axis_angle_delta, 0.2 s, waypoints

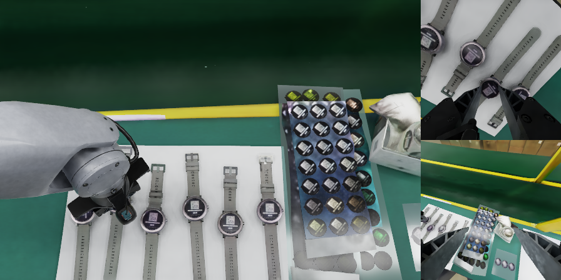R 356 -294 338, 56 16 -81, 27 -96 0, 82. L 322 182 34, 0 1 -100, -55 83 1, 32. Camera 108 23 847, 37 -2 -93, -5 -100 0

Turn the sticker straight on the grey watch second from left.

left position: 0.0 -0.2 -0.2; rotation: -0.04 -0.01 1.00 13.7; gripper: 2.8
